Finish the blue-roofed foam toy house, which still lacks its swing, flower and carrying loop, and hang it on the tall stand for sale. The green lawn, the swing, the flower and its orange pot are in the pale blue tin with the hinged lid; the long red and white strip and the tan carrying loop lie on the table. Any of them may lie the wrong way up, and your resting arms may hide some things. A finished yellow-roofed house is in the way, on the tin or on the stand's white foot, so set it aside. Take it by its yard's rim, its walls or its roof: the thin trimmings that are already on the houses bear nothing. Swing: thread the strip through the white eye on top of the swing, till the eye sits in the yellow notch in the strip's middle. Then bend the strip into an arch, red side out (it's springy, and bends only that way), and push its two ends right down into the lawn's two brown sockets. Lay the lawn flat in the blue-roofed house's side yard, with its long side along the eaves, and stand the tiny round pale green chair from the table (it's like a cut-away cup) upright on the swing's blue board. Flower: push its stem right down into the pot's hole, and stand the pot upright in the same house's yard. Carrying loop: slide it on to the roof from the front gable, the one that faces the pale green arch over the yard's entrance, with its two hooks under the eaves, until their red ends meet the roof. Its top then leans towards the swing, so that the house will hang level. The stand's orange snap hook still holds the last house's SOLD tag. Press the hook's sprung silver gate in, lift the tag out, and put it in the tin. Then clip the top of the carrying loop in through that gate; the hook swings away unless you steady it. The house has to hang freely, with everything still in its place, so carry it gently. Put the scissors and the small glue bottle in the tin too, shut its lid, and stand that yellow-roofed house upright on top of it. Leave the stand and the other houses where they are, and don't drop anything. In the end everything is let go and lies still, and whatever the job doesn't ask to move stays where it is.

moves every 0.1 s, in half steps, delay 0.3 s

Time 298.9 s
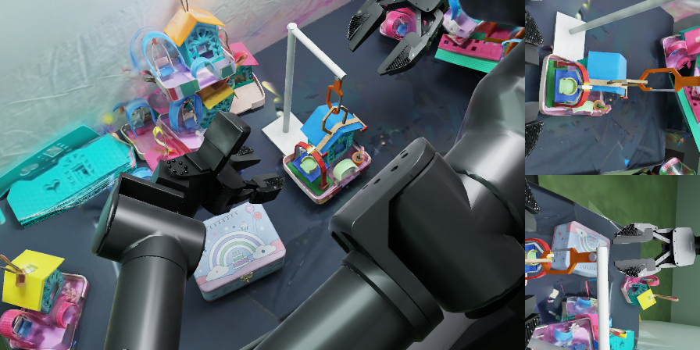C563 R542696405435550443437505577058e644604446 L503715365554565553569501428035e480637254

L493496505
L493498505
L493498505
L493498505
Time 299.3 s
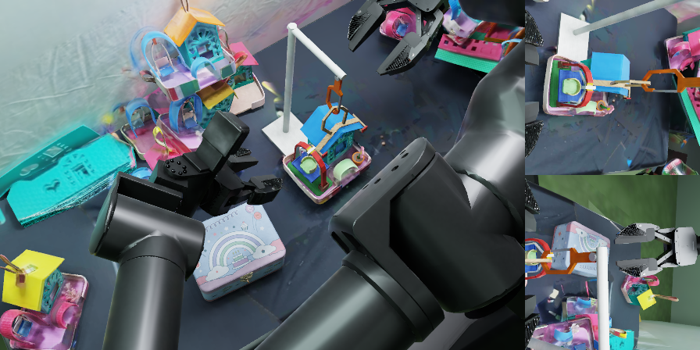C563 R542696405435550443437505577058e644604446 L502714364553566553570501428035e480636253

L493498505
L493498505
L494498503
L496498503
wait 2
L477510486496484501500
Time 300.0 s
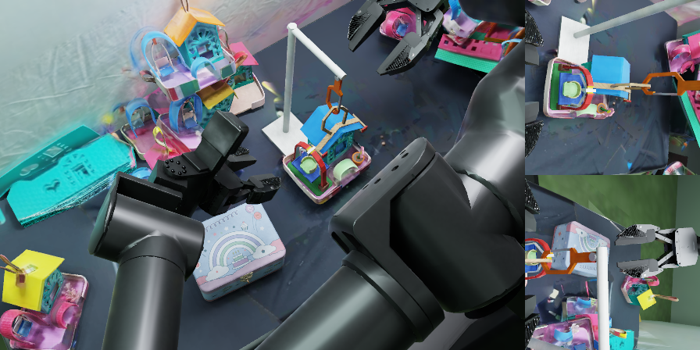C563 R542696405435550443437505577058e644604446 L501714364552567553570502429035e480635253

L454520470494468499500
L445530453491462497500
L449532450491462495500
L447534450489462496500
L447534452489462496500
L447532454491462495500
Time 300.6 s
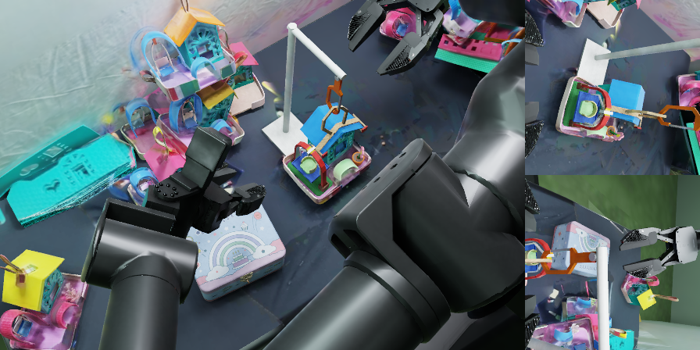C563 R542696405435550443437505577058e644604446 L492717359540568562584499446035e481628249

L447532452491462495500
L447532452491460495500
L447530452491460497500
L447530452491462497500
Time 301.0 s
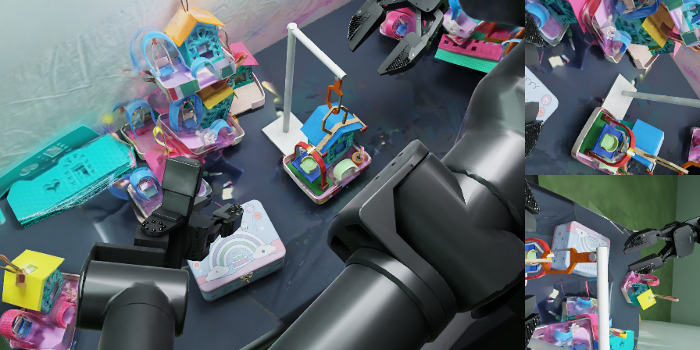C563 R542696405435550443437505577058e644604446 L481723351524571566596494471035e483621246

L447532452491462495500
L445532453491462495500
L445530453491462495500
L445530453491462497500
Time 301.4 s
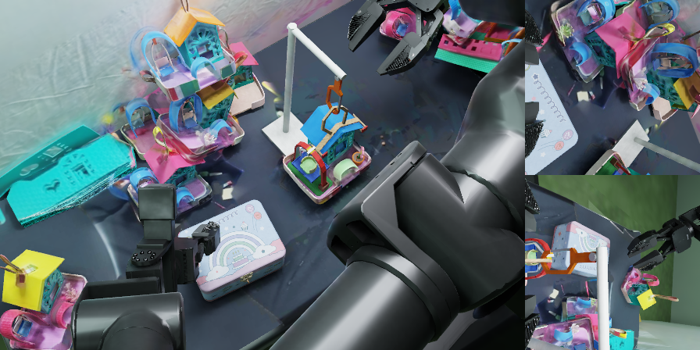C563 R542696405435550443437505577058e644604446 L469728343507574567600492499035e484617245

L447530452491460497500
L447530452491460497500
L447530454493462497500
L447530454493462495500
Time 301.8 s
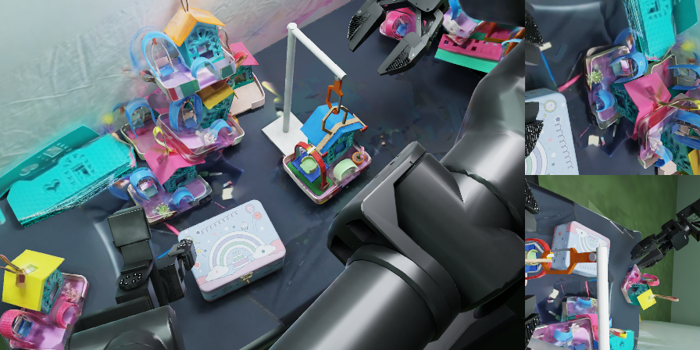C563 R542696405435550443437505577058e644604446 L456734333488578561595490531035e484617245

L447530454491462495500
L445528455491462497500
L446528457493462497500
L446528457493460497500
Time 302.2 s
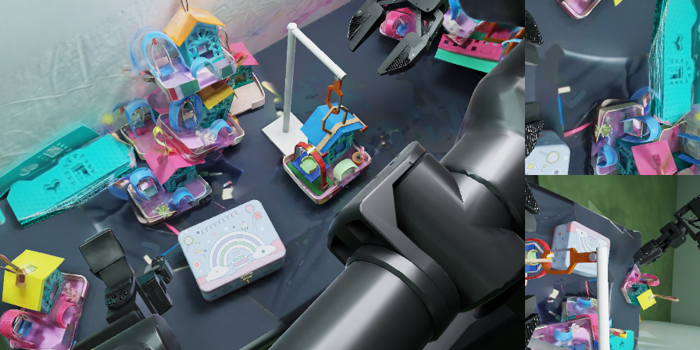C563 R542696405435550443437505577058e644604446 L446739325476581553584490553035e484618245

L446528457491460497500
L446528459493462497500
L444526459493462497500
L444526457493462497500
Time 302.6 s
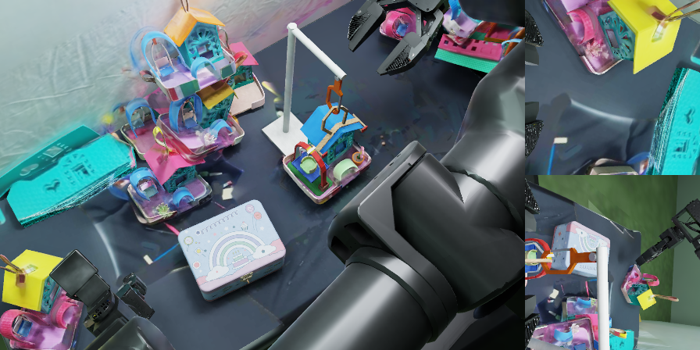C563 R542696405435550443437505577058e644604446 L435745316464584540565492575035e484622246

L444524461493462497500
L466514478496478499500
L471512483496480499500
L467516473496476499500
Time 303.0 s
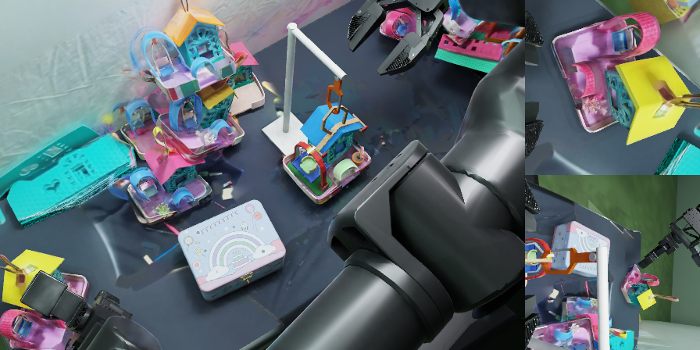C563 R542696405435550443437505577058e644604446 L424750307458587525542495591035e483627247

L465516476496476499500
L479510485498486500500
L482508491498490500500
L481508487498488498500
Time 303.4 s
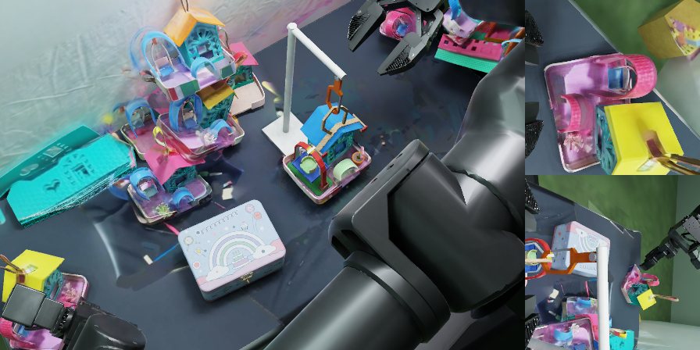C563 R542696405435550443437505577058e644604446 L418753302455588515526498596035e482632249

L481508487498488498500
L484506491498490500500e506520501
L488506492498492500500e506518499
L494506489500494498500
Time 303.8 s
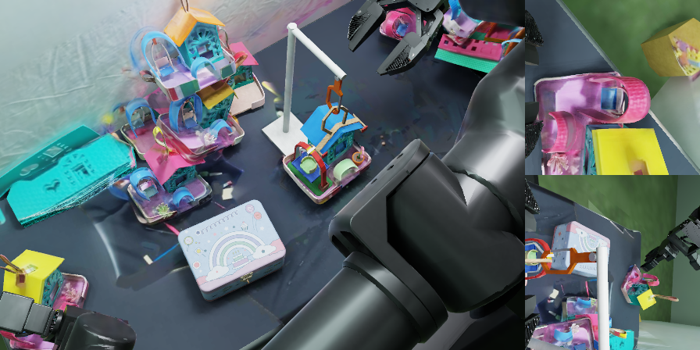C563 R542696405435550443437505577058e644604446 L414755299455589509518499598035e482635250

L494506489498494498500
L492506491498494500500
L493506495500494500500
L491502494
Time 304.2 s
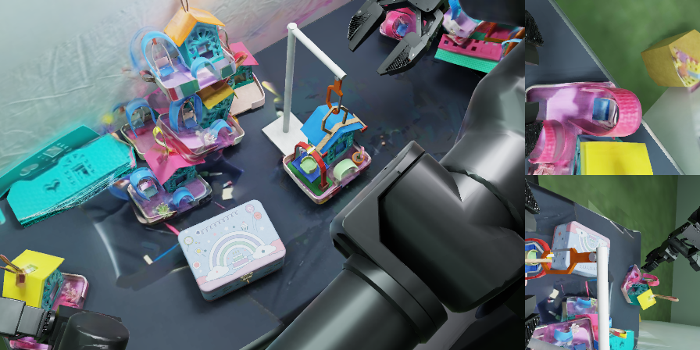C563 R542696405435550443437505577058e644604446 L412756298455589506513500599035e483638251

L493500497
hold
hold
hold
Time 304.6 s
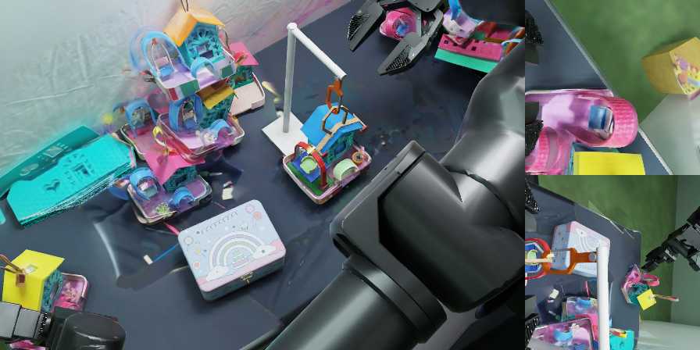C563 R542696405435550443437505577058e644604446 L410757297455589504510500600035e483639251

hold
L496514501500498500484
L493526505500498500484
L493534507500500500487
L493530507500500500494
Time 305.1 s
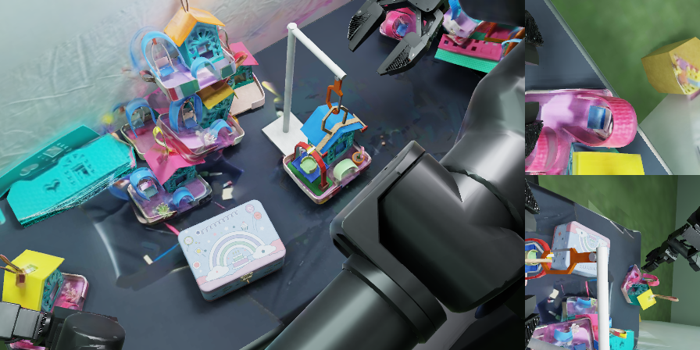C563 R542696405435550443437505577058e644604446 L410757297455589504509500600033e483640252

L497520507
L498516511
L497518509
L500518510
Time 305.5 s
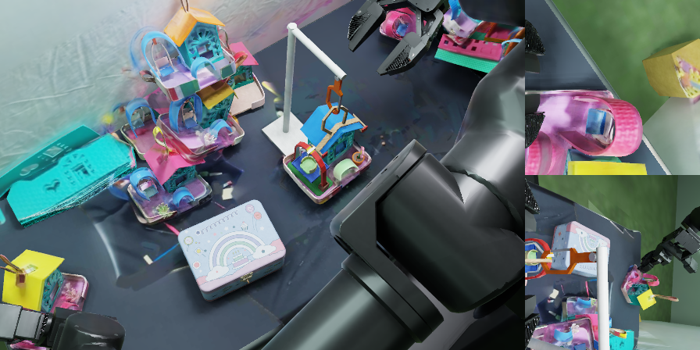C563 R542696405435550443437505577058e644604446 L409763297454589503508501600020e483645254

L499516508
L499510506
L501508506
L501510506
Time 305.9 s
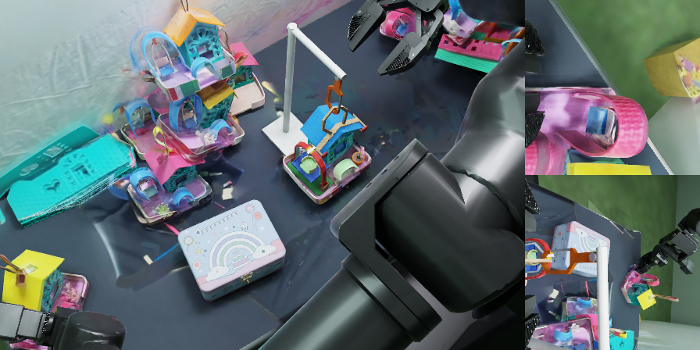C563 R542696405435550443437505577058e644604446 L408766298454589503508501600019e483648256

L499512508
L499512508
L499508506
L501504506
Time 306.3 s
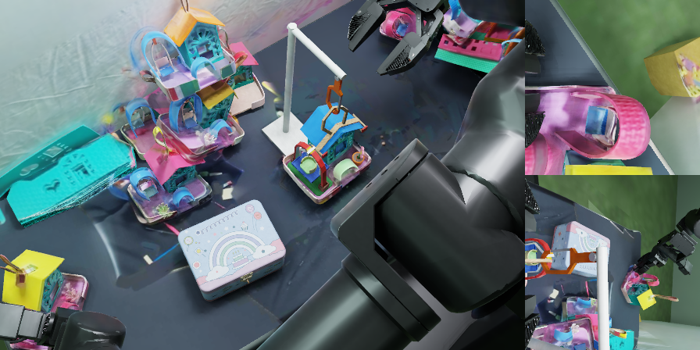C563 R542696405435550443437505577058e644604446 L407767298454589503508501600019e483650257

L503502504
L503502506502502500481
L503502504502502500481
L503502504502502500487
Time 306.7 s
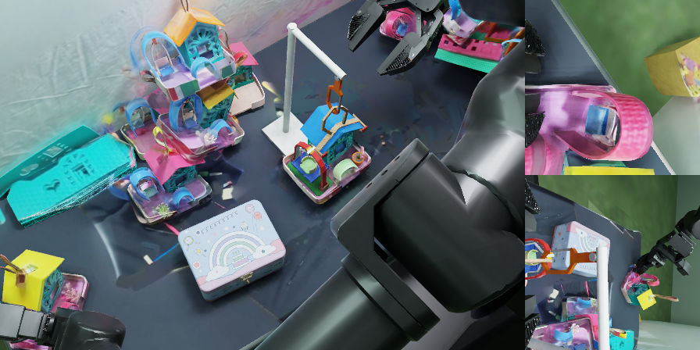C563 R542696405435550443437505577058e644604446 L407768299454589503508501600019e483651258

L503502504
L503502504
L503502504
hold
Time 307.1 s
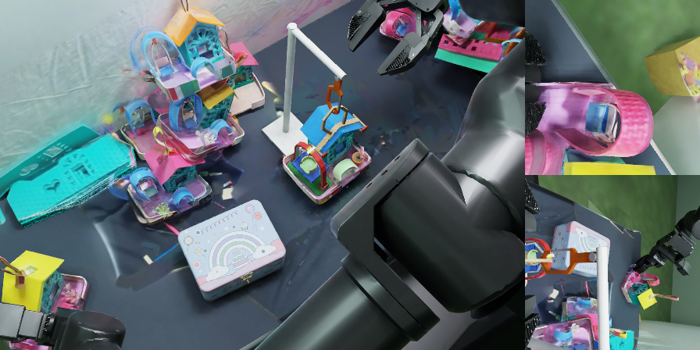C563 R542696405435550443437505577058e644604446 L407768299454589503508501600003e483651258

hold
hold
hold
L502494502
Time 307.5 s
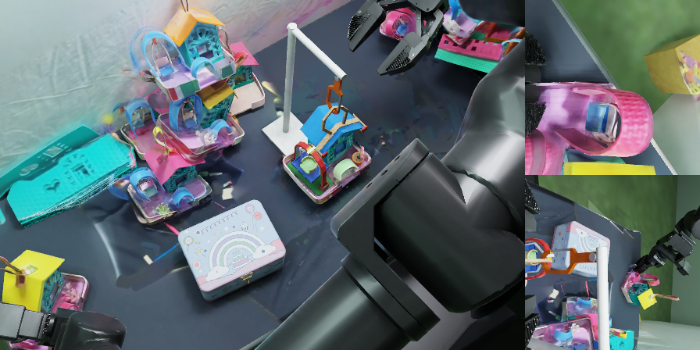C563 R542696405435550443437505577058e644604446 L407768299454589504509500600002e483651258

L502488502
L504468497
L505450493
L504436489498506500498
L508434490498514500498
L517432493498522502498
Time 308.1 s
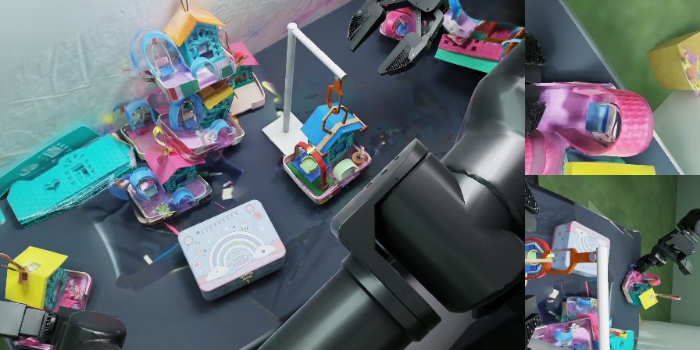C563 R542696405435550443437505577058e644604446 L409765300455589505510499600002e483647256

L529434501500526502498
L541440503498528500498
L550446505498530500498
L557456514500532500498
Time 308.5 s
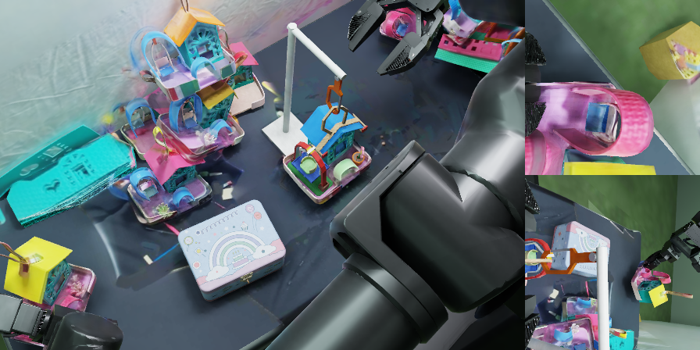C563 R542696405435550443437505577058e644604446 L412752299456589510521500598002e482634250

L562464516500530500498
L549476514498522500498
L550482518498520500498
L557484524500524502498
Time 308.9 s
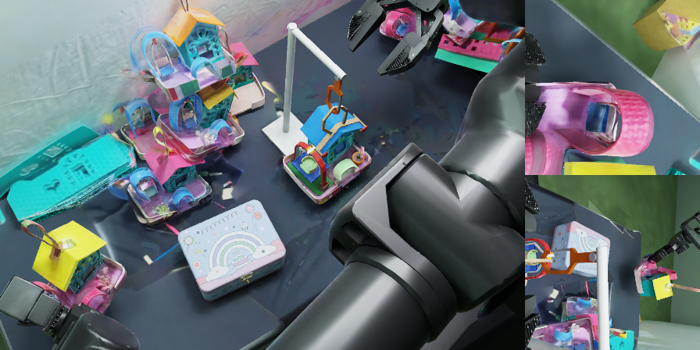C563 R542696405435550443437505577058e644604446 L423743301459589519542500591002e483619246

L557486524500524500498
L557490526500522500498
L558492532500524500498e495480509
L560496532500524500498e494484509
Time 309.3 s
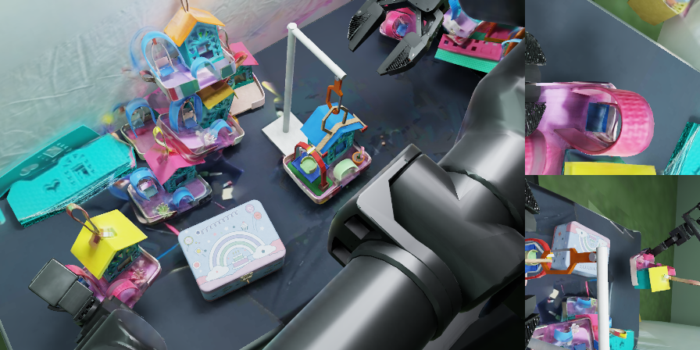C563 R542696405435550443437505577058e644604446 L434739305462589525556501583002e484612246

L559498536500524500498
L558502541500524502498
L552502540500522502498
L552506540500520502498
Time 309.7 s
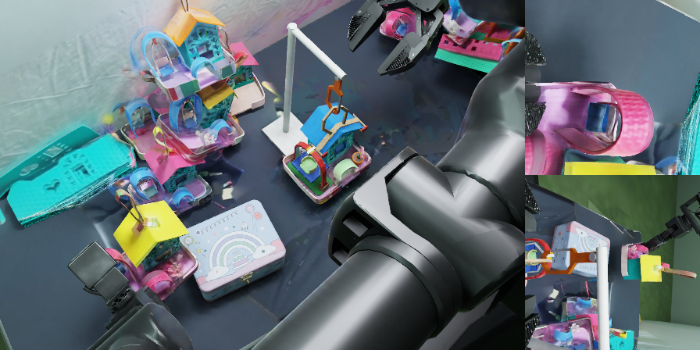C563 R542696405435550443437505577058e644604446 L447738311468589531569500572002e483609247

L548506544500520502498
L541506539500518502498
L531506535500516502498
L526508532498514502498
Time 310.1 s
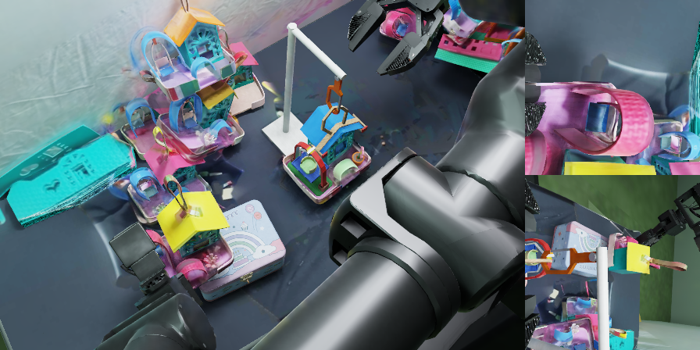C563 R542696405435550443437505577058e644604446 L459740319473589536580500560002e483612247

L522506533499512504498
L513502528501508504498
L510502521500506502498
L505502515
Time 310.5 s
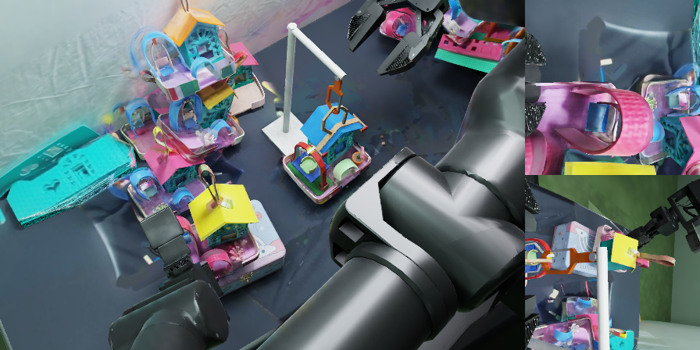C563 R542696405435550443437505577058e644604446 L468742326479590539587500549002e483618247

L503500516
L500498514501500504498
L498498513
L495498509501502504498
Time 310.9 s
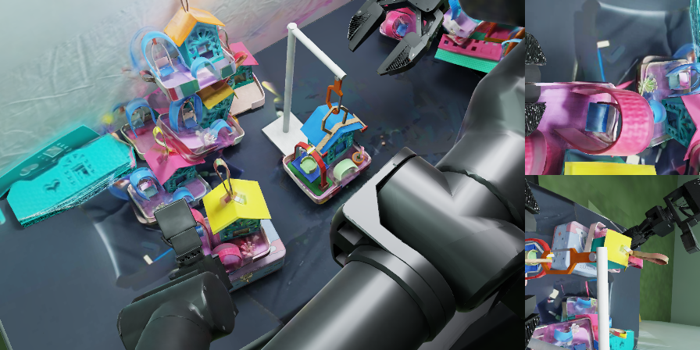C563 R542696405435550443437505577058e644604446 L471743329480590540589499546002e483621247

L497498509
L500500510
L500500510
L493496505
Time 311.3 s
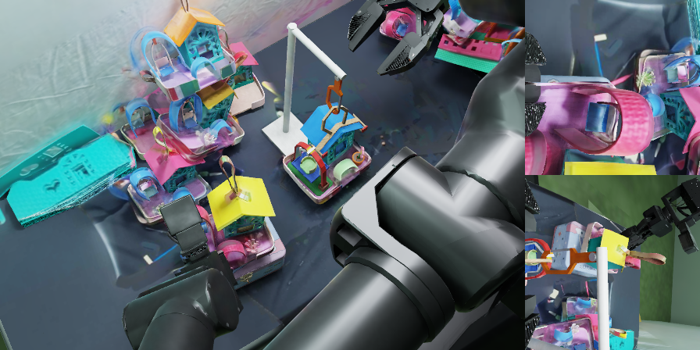C563 R542696405435550443437505577058e644604446 L473744331481589540589499545002e483623247

L489494504
L488496502
L488496502
L488496502
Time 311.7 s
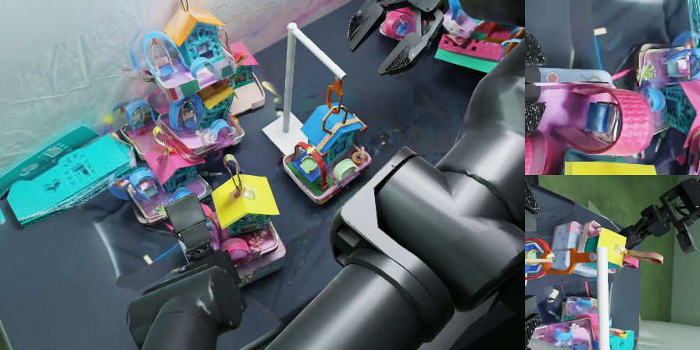C563 R542696405435550443437505577058e644604446 L474744332481589540589499545002e483625247

L488496502
L488496502
L490496502
L490496502
L492498501
L492498501
L492498501
L492498501
L492498501
L494498499
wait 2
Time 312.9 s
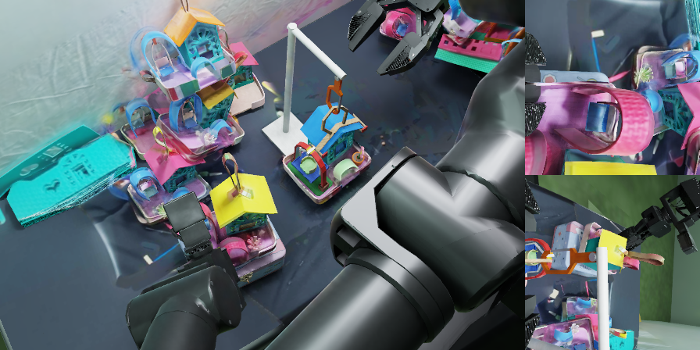C563 R542696405435550443437505577058e644604446 L473744332480589540589500545002e483625247

hold
L500508498
L504516497
L508520497
L508518497
L506512497
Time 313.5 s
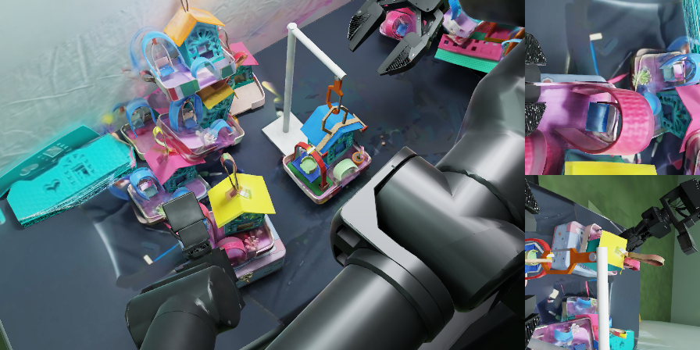C563 R542696405435550443437505577058e644604446 L472745332479589541589501545002e483626247

L506512497
L504512497
L504514497
L504514497
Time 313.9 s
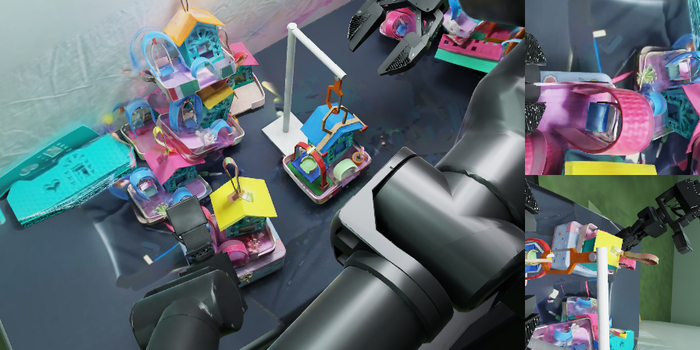C563 R542696405435550443437505577058e644604446 L473747332479589541589500545002e483628247

L504510497
L504504497
L506502499
L506502499
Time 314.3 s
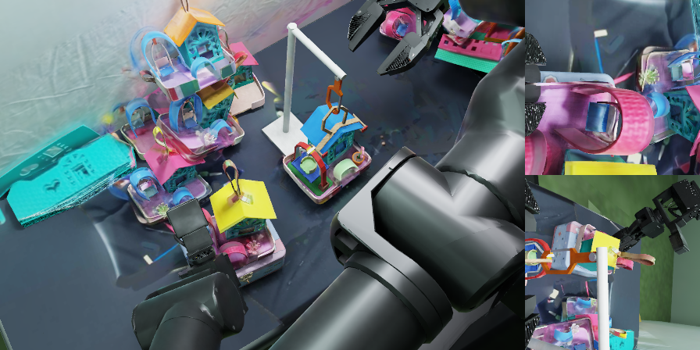C563 R542696405435550443437505577058e644604446 L473749332479589540589501545002e484630247

L506502499
L506502499
L506502499
L506502499
L506502499
L504502501
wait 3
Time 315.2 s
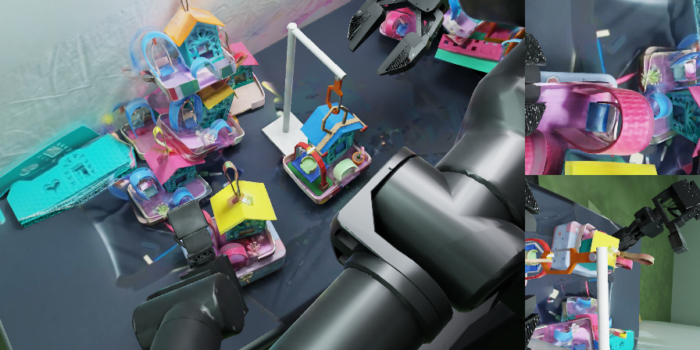C563 R542696405435550443437505577058e644604446 L473750331479589540589501545002e484630247

hold
L500500500500502500516
L500500500500502500516
L500498500500502500514
L500498500500500500506
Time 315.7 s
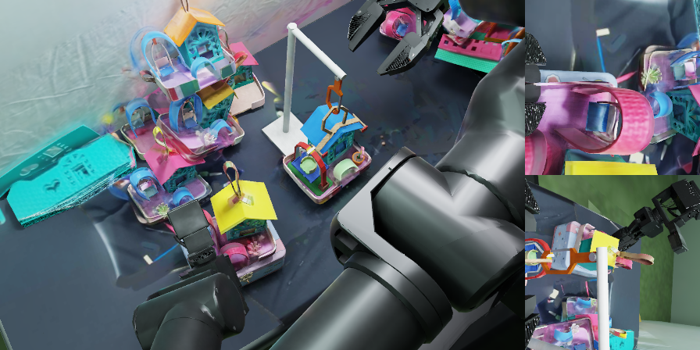C563 R542696405435550443437505577058e644604446 L473750332479589540589501545003e484630247

hold
hold
hold
hold
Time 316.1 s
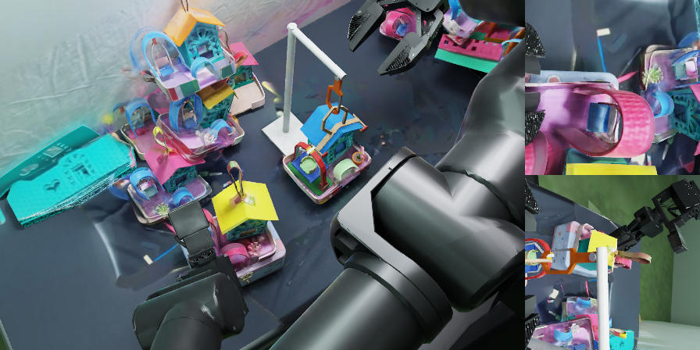C563 R542696405435550443437505577058e644604446 L473750331479589540589501545017e484629247

L502478498
L505456493
L503444485
L503442481
L509446468
L511450461
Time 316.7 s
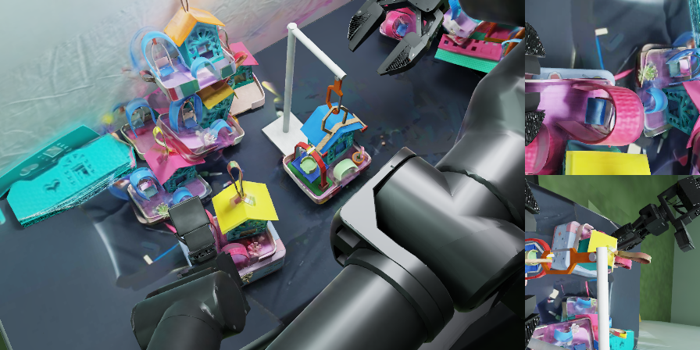C563 R542696405435550443437505577058e644604446 L474744331480589541590500545017e483623247

L516450451
L523448445
L514470463
L507492484
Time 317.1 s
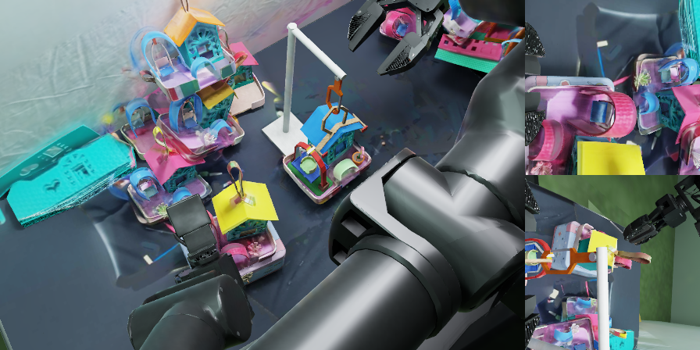C563 R542696405435550443437505577058e644604446 L476732325478589541589501545017e483608247

L504500499
hold
hold
hold
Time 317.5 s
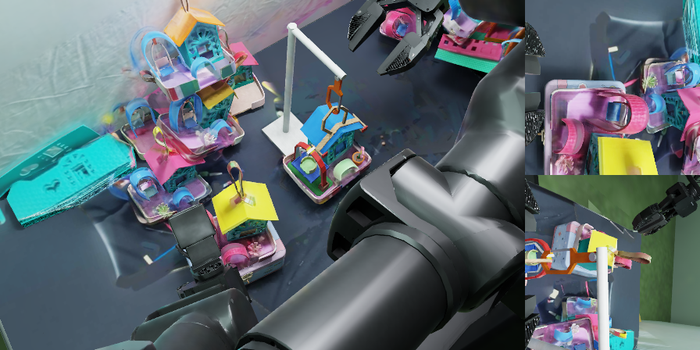C563 R542696405435550443437505577058e644604446 L477727319479589540589501545017e485597249

hold
hold
hold
hold
hold
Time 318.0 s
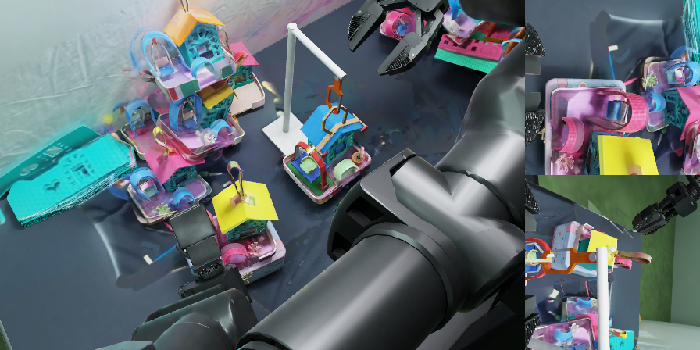C563 R542696405435550443437505577058e644604446 L478727319479589540589501545017e485597249

hold
hold
hold
hold
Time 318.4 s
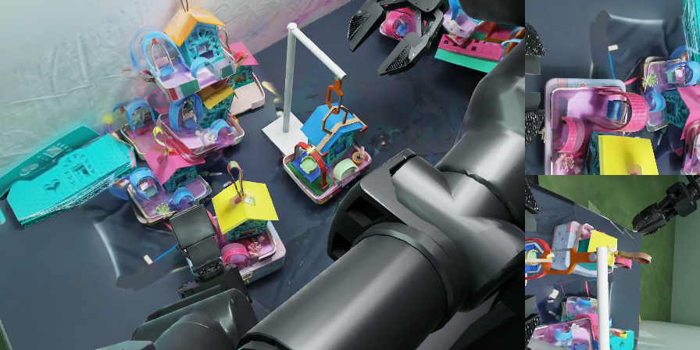C563 R542696405435550443437505577058e644604446 L478727319479589540589501545017e485597249

done
